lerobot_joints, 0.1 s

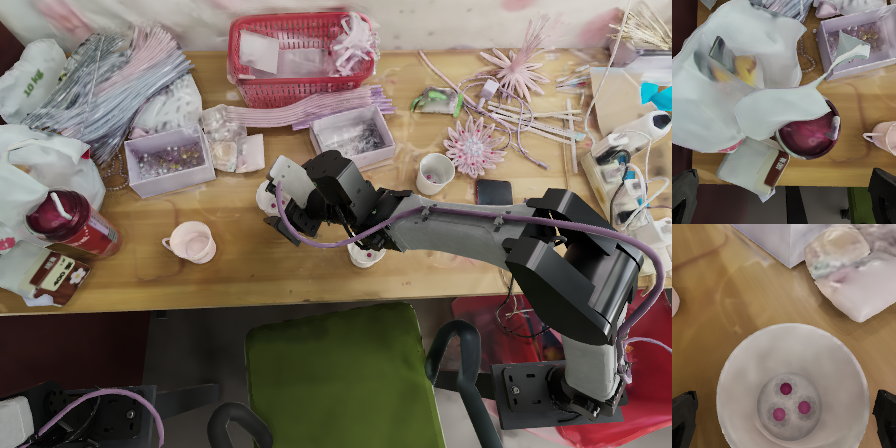R joints 50 127 79 12 -10 -7, 348 68 62, 37 72 -58, 89 -46 0, 90. L joints 14 75 91 -79 7 11, 277 446 301, 47 0 -88, 1 -100 1, 90. Camera 57 0 707, 35 -4 -94, -6 -100 3
{"right_j1.pos": 50.2, "right_j2.pos": 127.1, "right_j3.pos": 79.0, "right_j4.pos": 12.1, "right_j5.pos": -10.0, "right_j6.pos": -7.0, "right_grip.pos": 100, "left_j1.pos": 13.5, "left_j2.pos": 74.8, "left_j3.pos": 90.9, "left_j4.pos": -78.9, "left_j5.pos": 6.7, "left_j6.pos": 11.1, "left_grip.pos": 100}

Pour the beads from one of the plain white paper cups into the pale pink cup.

{"right_j1.pos": 50.4, "right_j2.pos": 129.5, "right_j3.pos": 81.4, "right_j4.pos": 10.8, "right_j5.pos": -8.8, "right_j6.pos": -5.8, "right_grip.pos": 100, "left_j1.pos": 13.5, "left_j2.pos": 74.8, "left_j3.pos": 90.9, "left_j4.pos": -78.9, "left_j5.pos": 6.7, "left_j6.pos": 11.1, "left_grip.pos": 100}
